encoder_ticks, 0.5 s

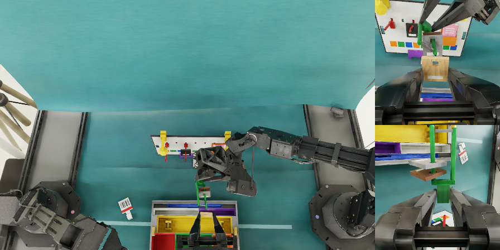R joints -23 2 19 42 50 -141, 77 -23 200, -30 57 -76, 1 80 60, 15. L joints -24 48 -30 71 108 -119, -21 -36 177, 98 -1 -21, 1 -100 8, 29. Camera -147 -4 1031, 42 3 -91, 2 -100 -2
1786,2068,2261,2528,2617,440,15,1776,2599,1705,2852,3275,698,29

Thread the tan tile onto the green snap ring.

1786,2068,2262,2529,2616,439,0,1796,2592,1713,2854,3272,695,18
